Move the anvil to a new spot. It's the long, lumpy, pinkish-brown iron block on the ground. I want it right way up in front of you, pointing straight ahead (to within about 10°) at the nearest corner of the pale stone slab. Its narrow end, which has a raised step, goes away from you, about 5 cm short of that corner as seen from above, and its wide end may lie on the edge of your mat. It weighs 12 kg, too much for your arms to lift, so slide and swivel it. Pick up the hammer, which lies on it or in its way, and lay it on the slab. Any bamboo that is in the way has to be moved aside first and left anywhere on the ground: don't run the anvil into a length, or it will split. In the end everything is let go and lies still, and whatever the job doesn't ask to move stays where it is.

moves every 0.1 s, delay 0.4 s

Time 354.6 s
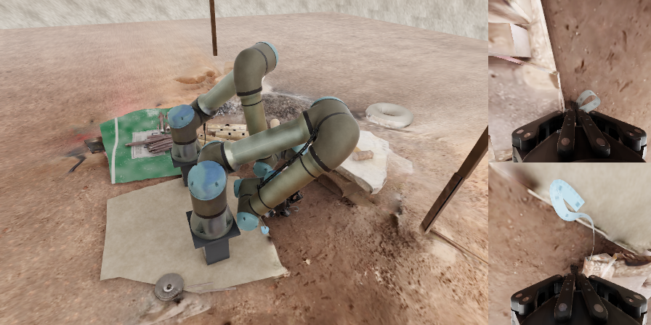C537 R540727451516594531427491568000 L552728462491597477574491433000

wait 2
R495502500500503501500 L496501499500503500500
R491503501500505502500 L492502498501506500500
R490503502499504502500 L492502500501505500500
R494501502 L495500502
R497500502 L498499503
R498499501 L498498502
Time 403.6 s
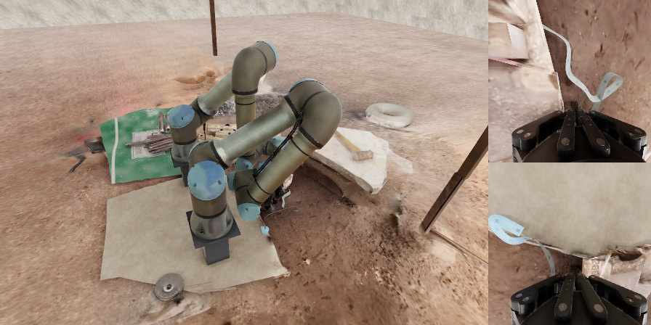C537 R523728458502597524439482577000 L537727468498596471562479424000

R498501501 L496501500
R495501503 L492502500501501501500
R494501504 L491501501
R496500504 L495500502
R498500503 L497499503
R498500502 L499499503
R498500502501501500500 L497498503
R496499503 L496498503500501500500
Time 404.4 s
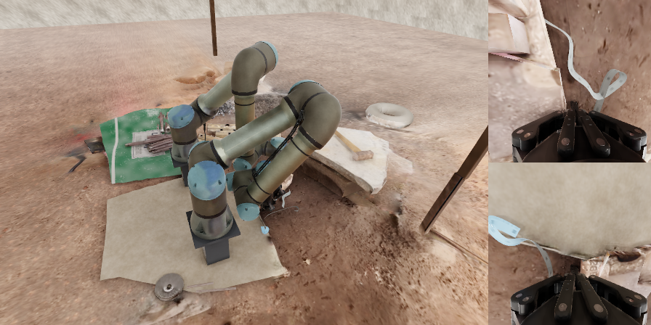C537 R522728459503597524439483577000 L534728468497596472561480424000

R494499504501502501500 L494498504500502500500
R492499505500503502500 L493499505500503500500
R491500505500503502500 L492499505499503500500
R500500500500500500500 L500500500500500500500
R500500500 L500500500500500500500
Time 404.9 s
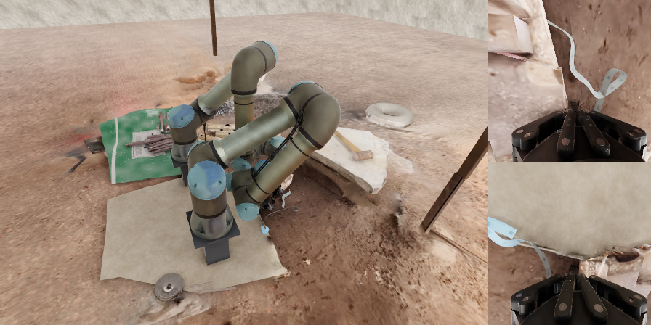C537 R521728460504597524440483578000 L534727468497596471561479423000

R508500496 L502500501
R505501498 L504500499
R505500498 L505500498
R502500499 L501500498
R502500499 L502500498
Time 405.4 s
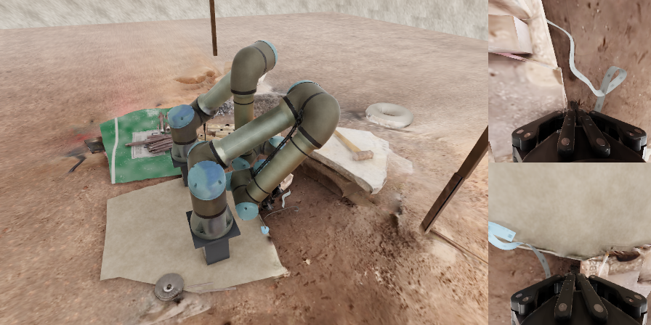C537 R520727459503597524441483579000 L533727468497596471559478422000

R502500499
hold
hold
hold
hold
